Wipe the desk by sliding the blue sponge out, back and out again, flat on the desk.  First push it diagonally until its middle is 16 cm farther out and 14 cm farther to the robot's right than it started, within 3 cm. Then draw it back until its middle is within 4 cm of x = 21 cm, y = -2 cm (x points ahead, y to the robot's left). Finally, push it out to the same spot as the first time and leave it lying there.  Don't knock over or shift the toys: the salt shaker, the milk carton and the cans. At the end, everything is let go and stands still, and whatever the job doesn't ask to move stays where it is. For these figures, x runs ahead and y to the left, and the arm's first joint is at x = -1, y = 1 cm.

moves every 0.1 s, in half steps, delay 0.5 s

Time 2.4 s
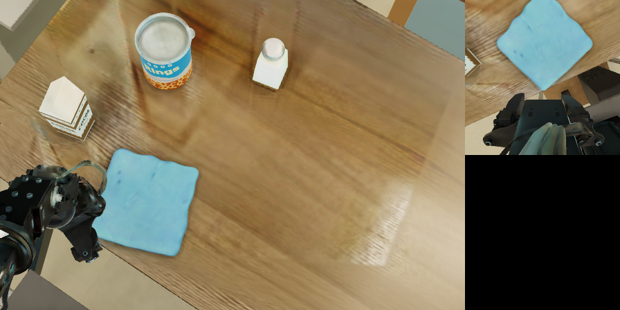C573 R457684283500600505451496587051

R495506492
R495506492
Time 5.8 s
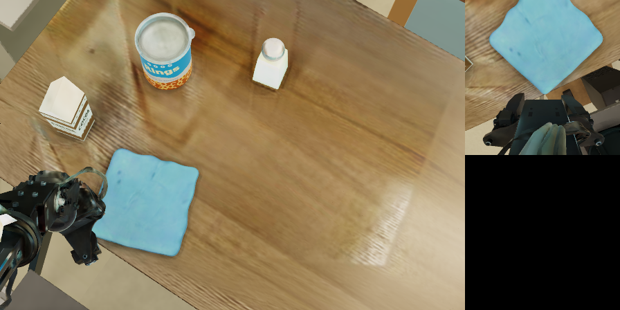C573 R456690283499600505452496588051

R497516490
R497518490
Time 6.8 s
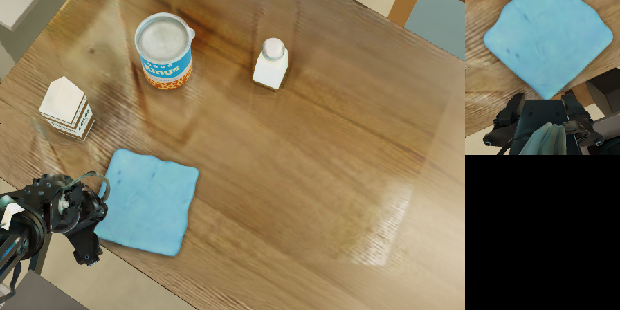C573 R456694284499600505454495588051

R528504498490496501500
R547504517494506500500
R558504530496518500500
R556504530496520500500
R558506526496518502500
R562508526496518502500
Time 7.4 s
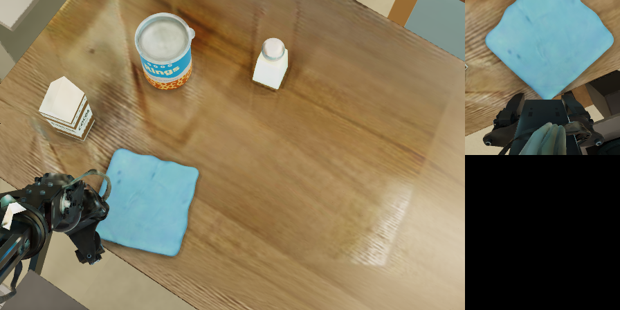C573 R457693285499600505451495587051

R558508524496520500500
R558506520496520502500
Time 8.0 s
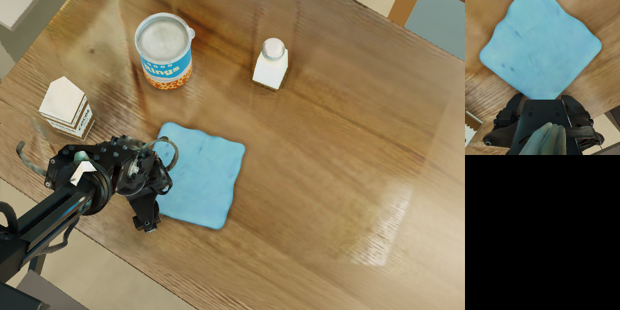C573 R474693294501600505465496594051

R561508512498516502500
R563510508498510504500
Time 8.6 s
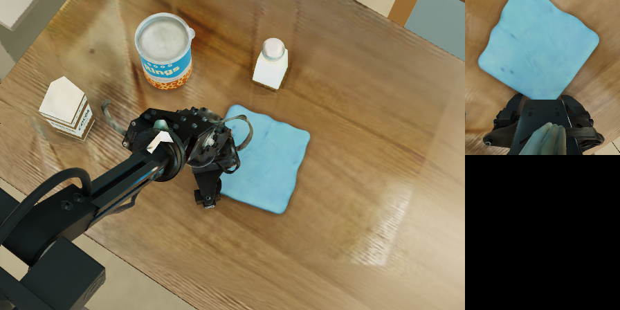C573 R493693302502600504483497598051

R526490496
R508470493
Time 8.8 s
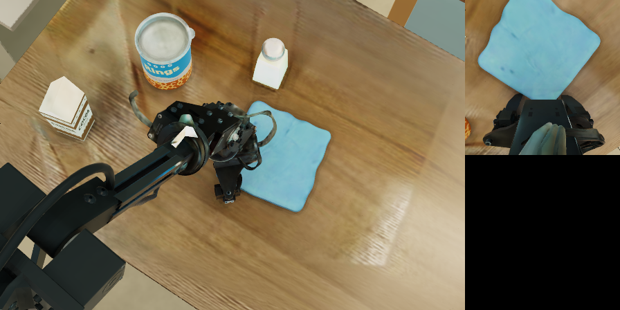C573 R500693303502600504485497599051

R516462501500498498500
R533462508501496492500
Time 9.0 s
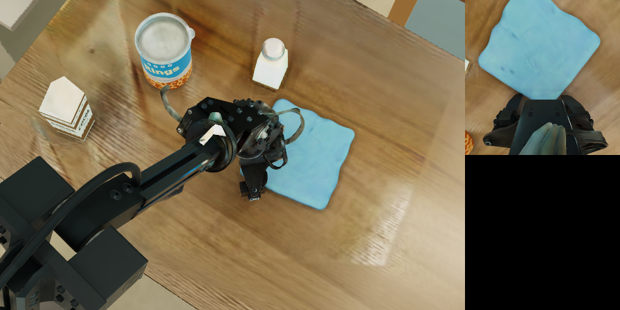C573 R506693304502600504485497599051

R555476512501494488500
R569490511501492486500
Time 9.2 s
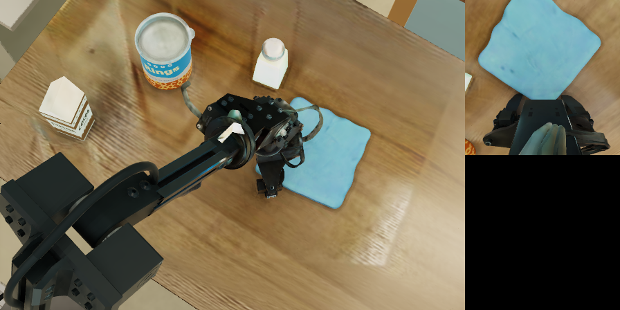C573 R510693304502600503486497599051

R561498508501494490500
R557510508499494492500
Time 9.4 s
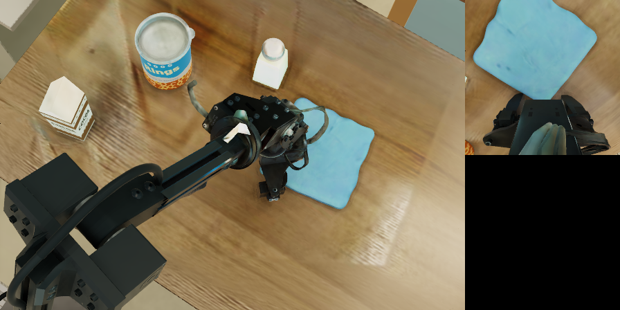C573 R511692303500600501486499599051

R563514510499494490500
R563514510499494488500
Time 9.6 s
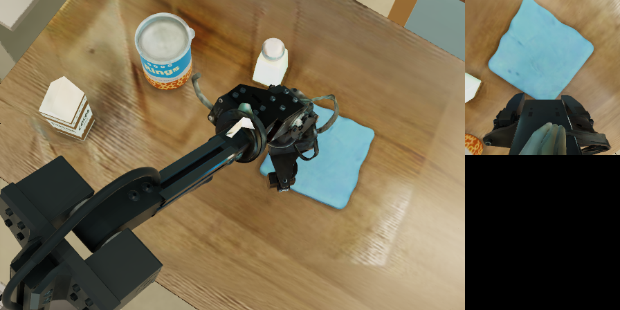C573 R514688305503600503485497599051

R552514504499494490500
R542512505499496492500
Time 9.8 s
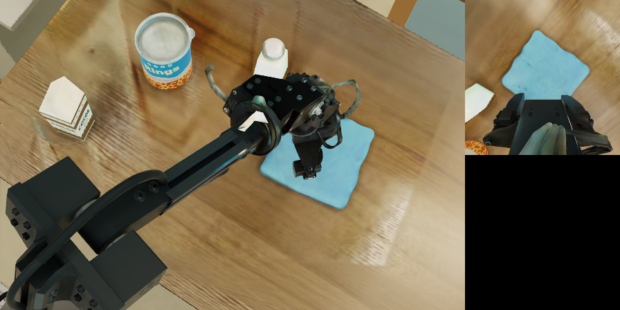C573 R522684308510599506482495598051

R536510501500496494500
R530512502500496496500
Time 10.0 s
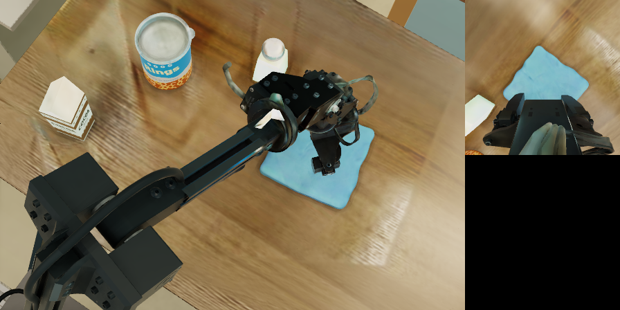C573 R527685309513599507480496598051

R524510498498498496500
R518512499
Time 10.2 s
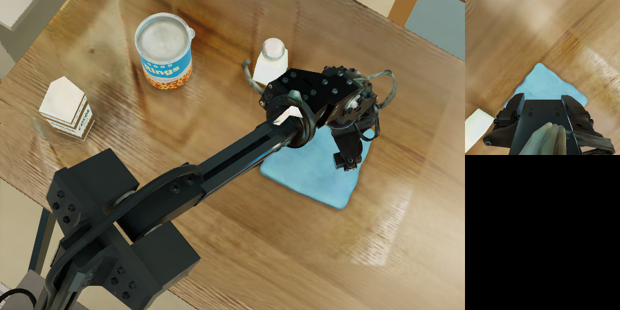C573 R533685310517598507478496598051

R516510499498496498500
R516508497498496498500
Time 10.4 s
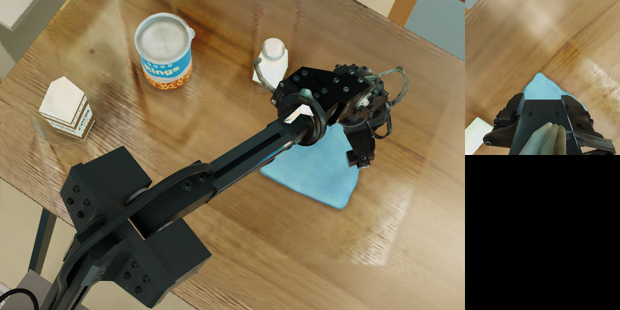C573 R537685311519598508477497597051

R516508497498498496500
R516510497
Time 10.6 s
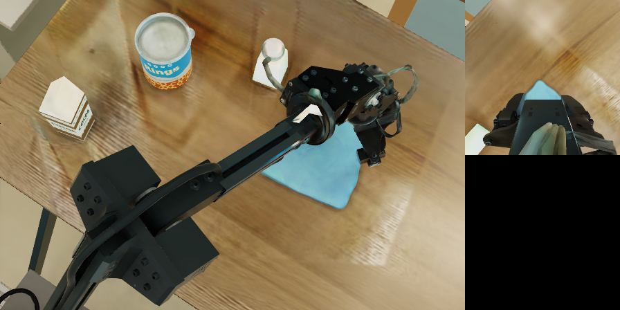C573 R540686312521597509476497597051

R510510497
R506508496
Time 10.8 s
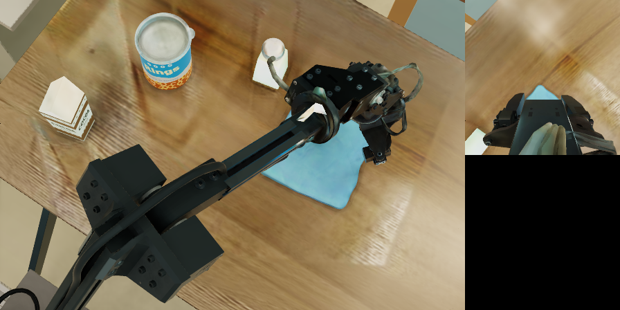C573 R541686312522597509475497597051

R502510494
R502508494
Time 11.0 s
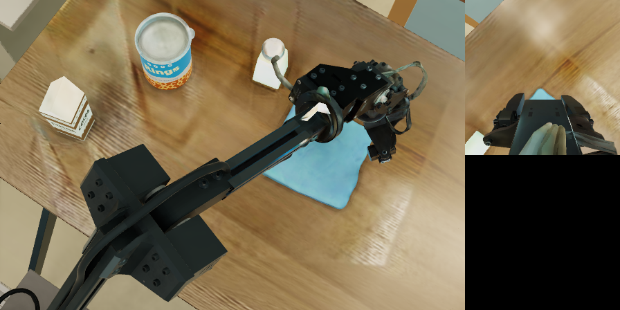C573 R543686312523597509474497597051

R501508492
R501508492
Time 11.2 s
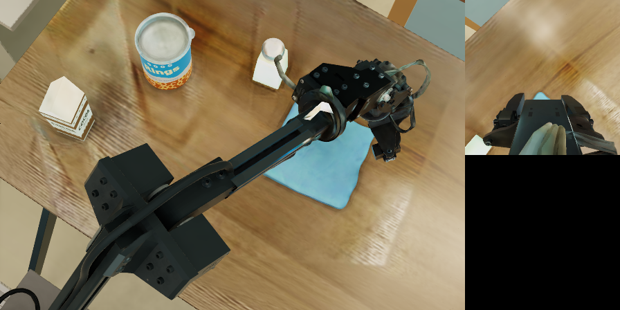C573 R544686313525596509474497597051

R500510494
R500510494
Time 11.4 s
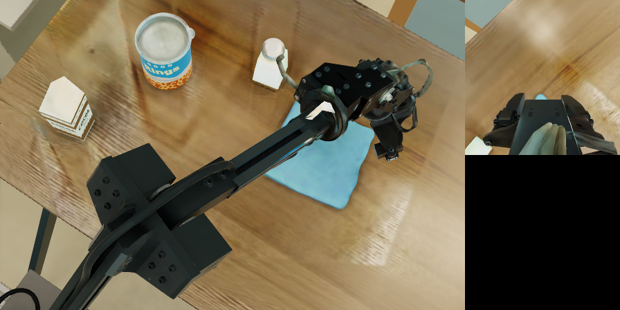C573 R545686313525596510474497597051

R500508494
R501508492
R500508494
R500510494
R500508494
R500508494
R500510494
R500510494
R500508494
R500510494
R501510492
R500508494
R500508494
R500508494
R499510492
R500510494
R500510494
R500508494
R504528496498494500500
R510548497498490500500
R504554496498492502500
R497550492498494502500
R479530485496496504500
R460518479495498508500
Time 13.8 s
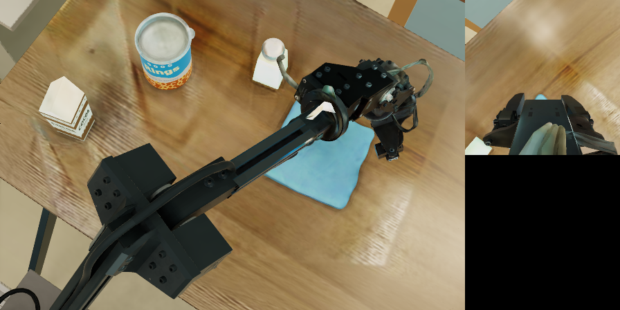C573 R545686313525596510473497596051

R438510476493494513500
R422510475493488515500
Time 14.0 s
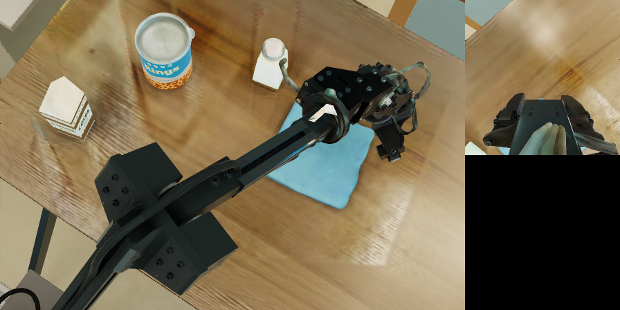C573 R546690314526596511470498595051

R430510477493488513500
R426510479493486513500
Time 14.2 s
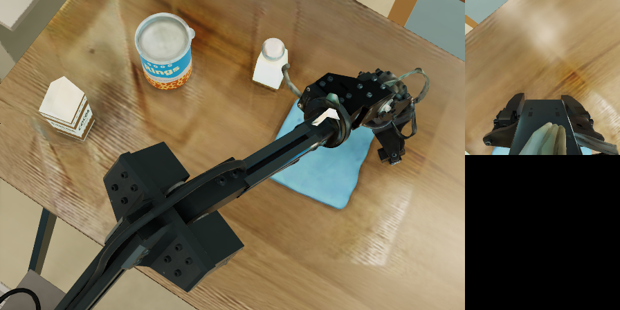C573 R546692314527596512468497595051

R420510480493484513500
R426510479493488513500
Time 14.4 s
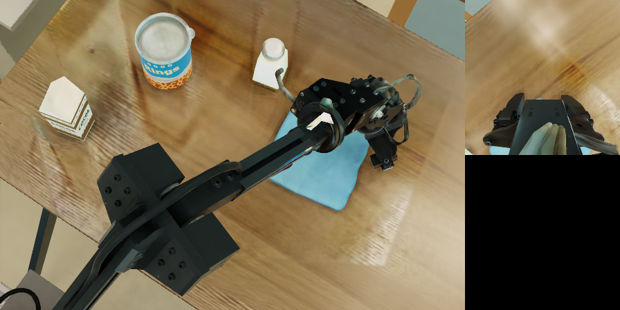C573 R543693311525596511468498595051

R426508475493486513500
R422506473493484513500
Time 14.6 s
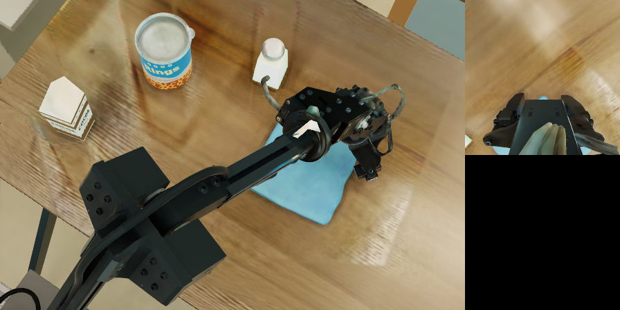C573 R537693308522597510466498594051

R428508475493486513500
R430506473493492513500
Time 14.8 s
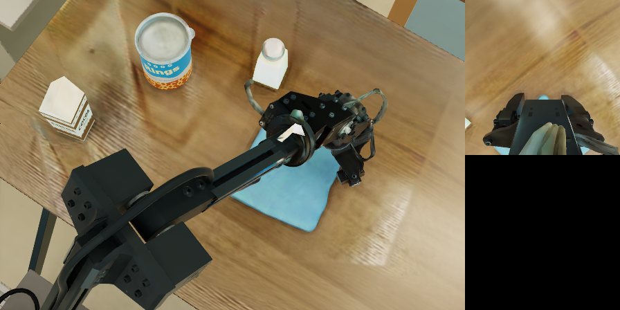C573 R531693307518598509462499592051

R425506465493494513500
R433506465493496513500
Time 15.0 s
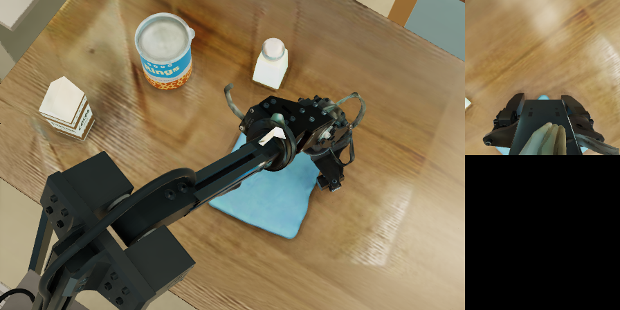C573 R525693305515599508459499591051

R444506472493496511500
R450504475495498508500
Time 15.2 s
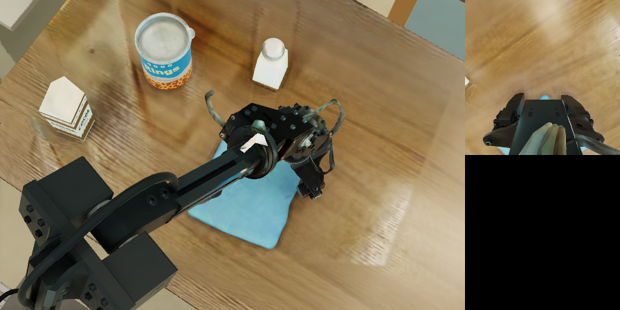C573 R519693302511599507455499589051

R463492483494498506500
R479478491496498504500
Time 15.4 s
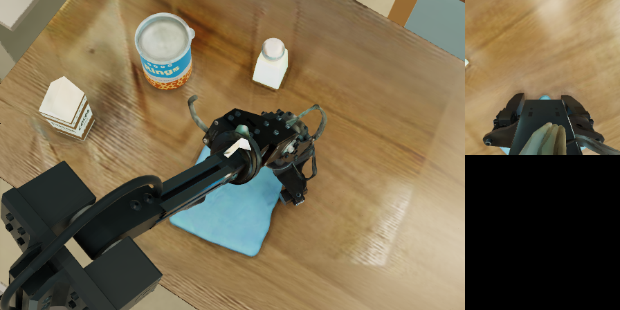C573 R513693300508600505453499588051

R473472488
R463466481
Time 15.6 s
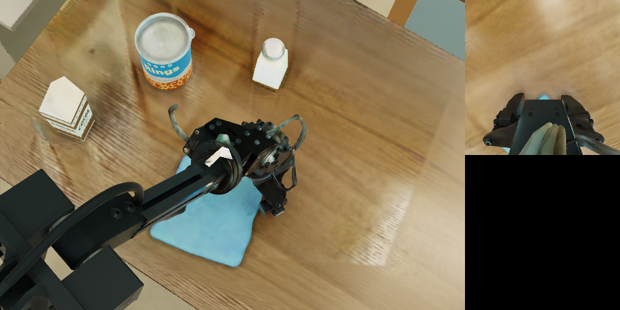C573 R508693297505600504453499588051

R442478472498502504500
R429490467
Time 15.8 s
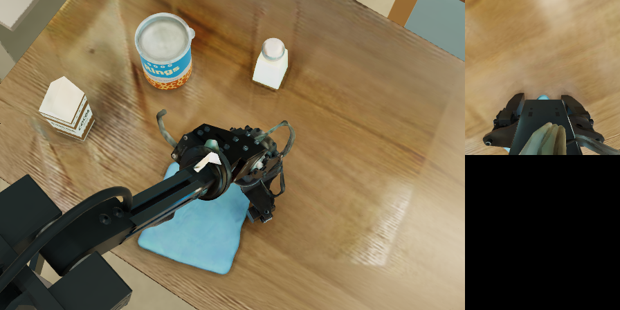C573 R504693295503600503452499588051

R434498469
R436502468498502502500
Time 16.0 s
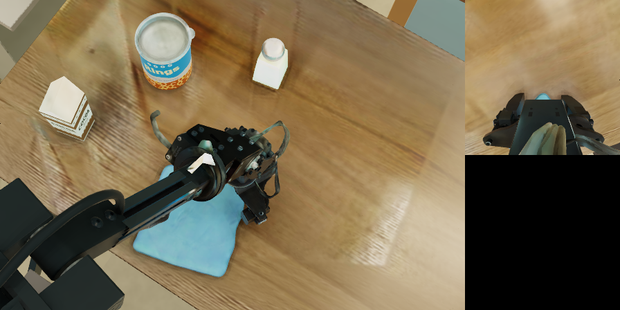C573 R502692294502600502451499587051

R433504467
R433504467500500502500
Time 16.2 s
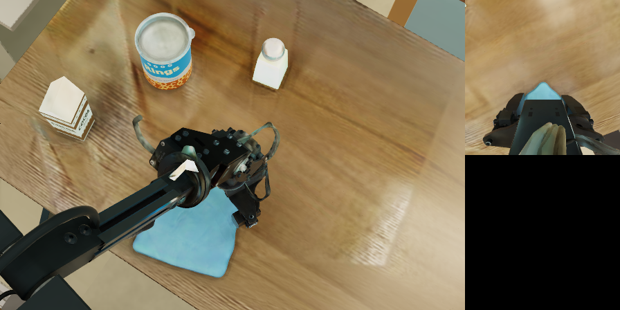C573 R499688292502600502452499588051

R444504472500502502500
R454504477
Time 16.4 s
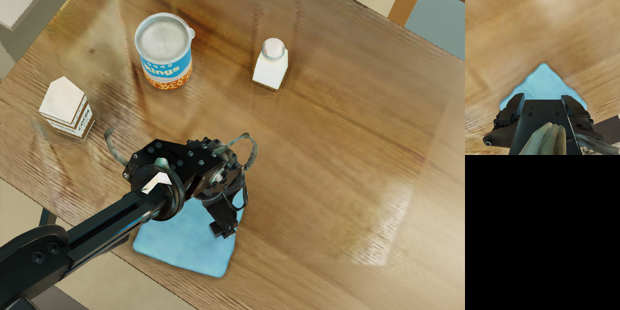C573 R492688289500600501453499588051

R461504481
R467504484
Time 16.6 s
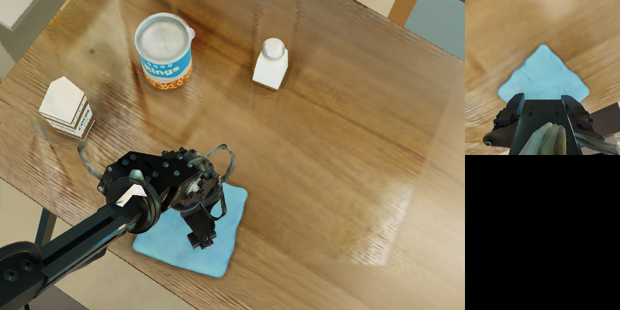C573 R486688286499600500455500589051

R473502488
R477502488498500500500
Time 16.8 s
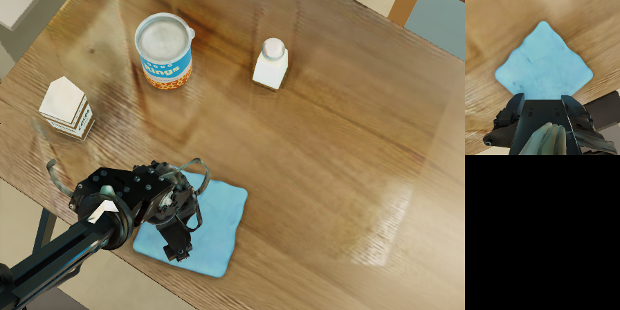C573 R480688283499600500455500589051

R479502487
R481502489
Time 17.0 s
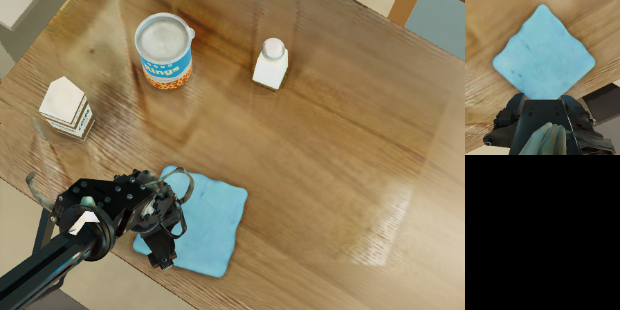C573 R476688281499600500456499590051

R481502487
R481502487
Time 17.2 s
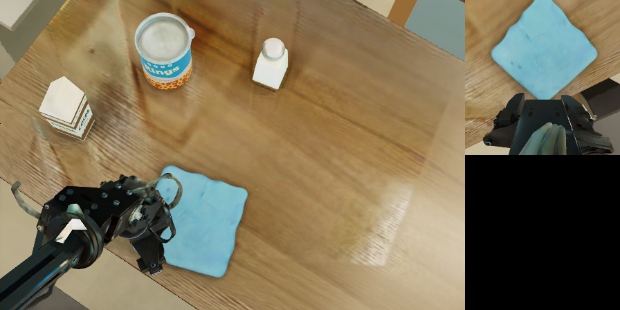C573 R474688280499600500456499590051

R485504489498500502500
R491502493
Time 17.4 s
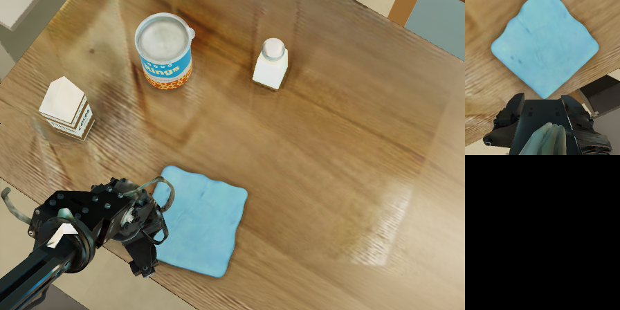C573 R472688280499600501457499590051

R496502494
R496502496
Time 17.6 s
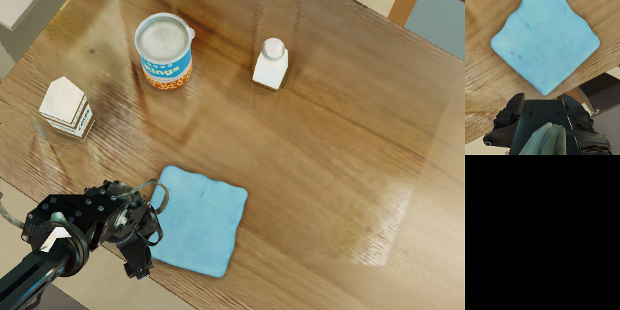C573 R471688279499600501457499590051

R496504494
R496502496
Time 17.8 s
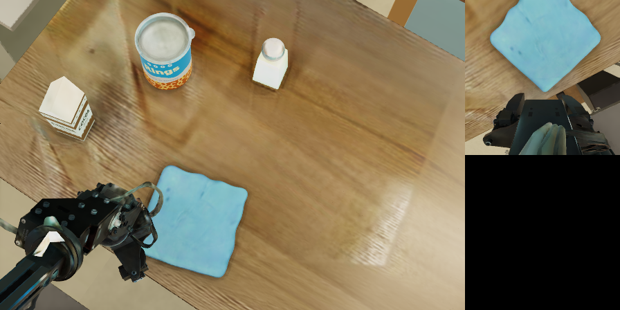C573 R470688278499600501457499590051

R496502494
R496502494
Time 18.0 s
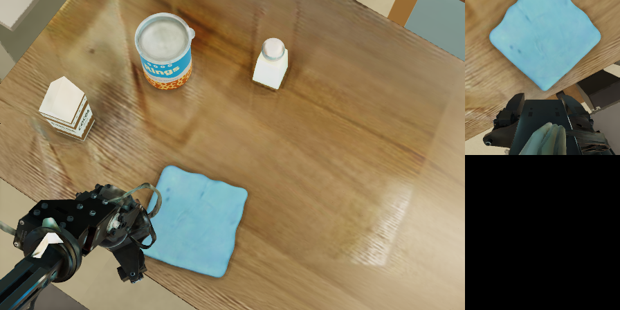C573 R469688278499600501457499590051

R496502494
R496502496
R496502496
R496502494
R496504494
R496502496
R496502494
R496504494
R496502494
R496502494
R496502494
R496502494
R496502496
R496502496
R494504494
R496502494
R496502494
R496502494
R496516494
R495532492498502500500
R495534490
R497532488494504502500
R514520497
R528512504
R551508512496496502500
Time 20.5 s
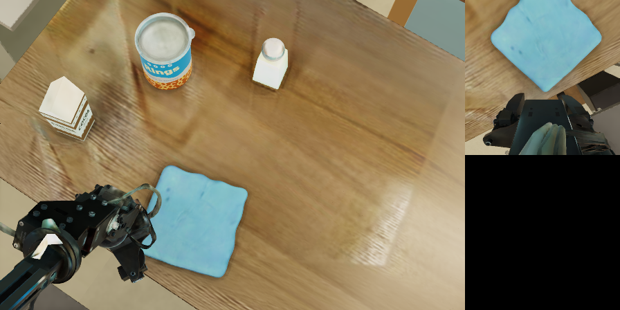C573 R470689279500600503457497590051

R566506519498492502500
R559506514
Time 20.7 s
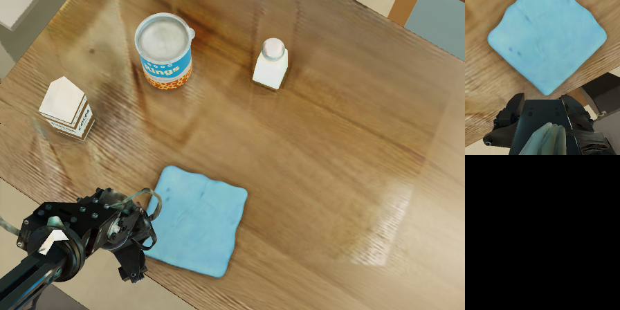C573 R470692279500600504459497591051

R557506516496496502500
R562506520496492502500
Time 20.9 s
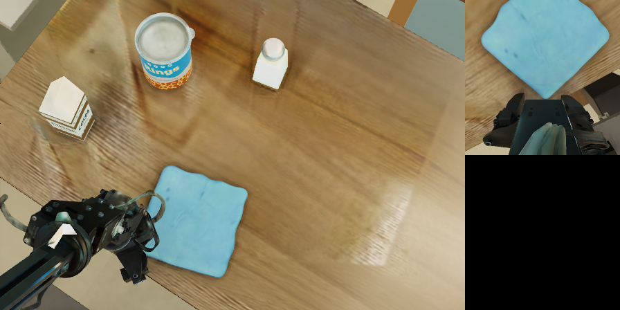C573 R471693279499600502460498591051

R555508518
R555508516498496502500
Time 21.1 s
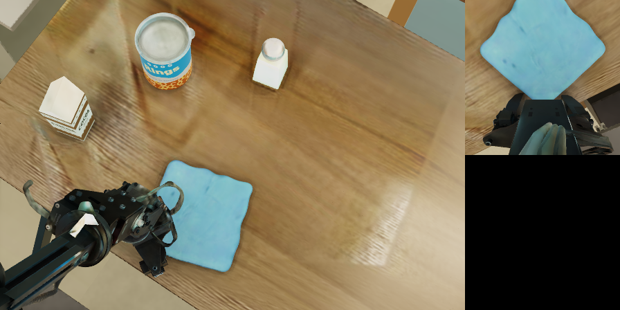C573 R477693282500600503456497590051

R560508520496492502500
R553508518498496502500
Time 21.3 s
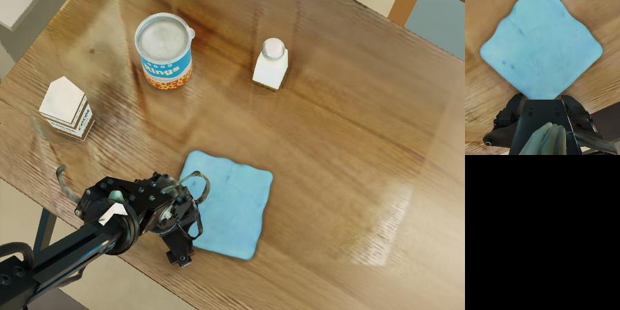C573 R483693284501600504454497589051

R552508520
R556508524
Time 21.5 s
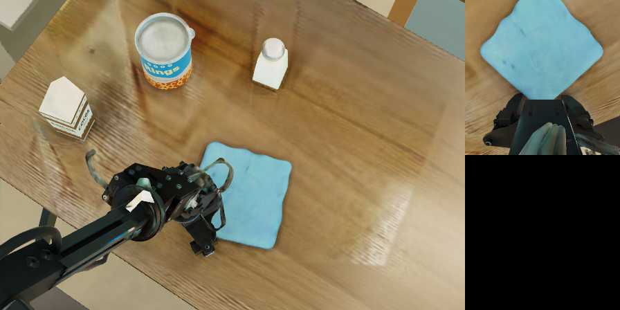C573 R490693286502600503452498588051

R552510524498500504500
R541510517
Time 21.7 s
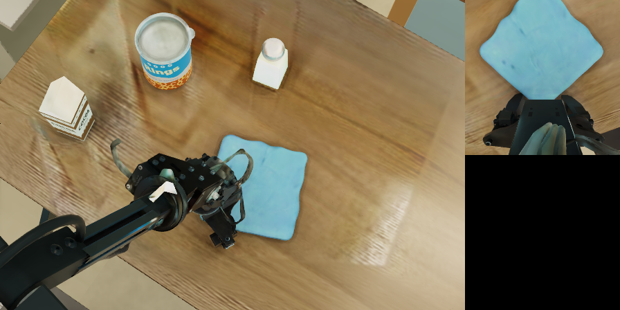C573 R495693289502600503449498586051

R535510516
R521490507
